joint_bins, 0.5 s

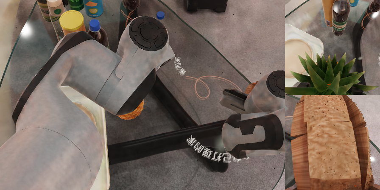R joints -14 19 -3 -142 -9 170 77, 482 -388 85, 14 -9 -99, -64 -77 -2, 52. L joints -28 19 -2 -108 20 136 -19, 584 -51 260, 26 12 -96, 36 -93 -1, 46. Camera 160 3 1001, 45 -10 -89, -21 -98 0

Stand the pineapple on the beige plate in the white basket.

127 149 147 162 128 118 94 163 144 108 132 107 121 133 152 133
